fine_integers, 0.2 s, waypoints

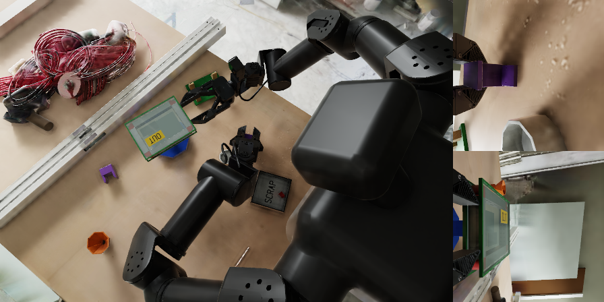R 458 -25 124, 32 95 -1, 95 -32 0, 60. L 285 -132 23, 31 -65 -70, 90 44 -1, 26. Camera 137 185 964, 17 -22 -96, -79 -62 0
45831,-2494,12366,-14477,-10448,-14422,6014,28451,-13151,2342,12745,20441,-5483,2579

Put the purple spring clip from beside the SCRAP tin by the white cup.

45835,-2506,12356,-14487,-10447,-14422,6050,28299,-13142,2197,12741,20438,-5480,4358
